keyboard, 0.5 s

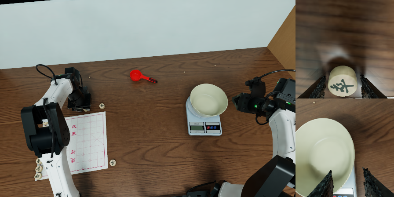R 350 635 353, -19 74 65, 96 27 -3, 32. L -332 797 402, 0 100 2, 99 0 12, 31. Camera 813, -2 87 50, 100 2 0

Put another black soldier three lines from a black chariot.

L> x10
